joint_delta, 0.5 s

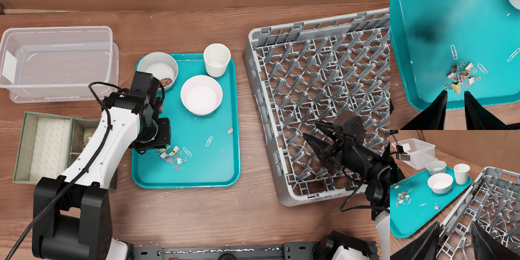R joints -21 53 30 -22 -55 -37, 272 -206 204, 69 60 -40, 65 -76 -2, 39. L joints -14 98 65 -55 9 -15, 290 156 90, -1 -17 -99, 3 -98 17, 23. Camera 61 61 906, 30 0 -95, -3 -100 -1

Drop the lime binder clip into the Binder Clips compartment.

R500500500500500500501 L546500532452467702495
